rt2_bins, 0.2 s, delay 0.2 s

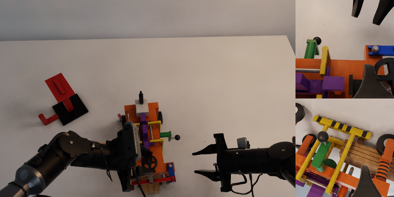R 255 -121 104, 23 71 -67, -93 -6 -37, 40. L 238 17 166, 9 -77 -64, -99 -11 0, 39. Camera 15 26 813, 54 -2 -84, -3 -100 0

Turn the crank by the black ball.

0 128 128 128 128 128 128 154 115 127 128 127 127 127 255
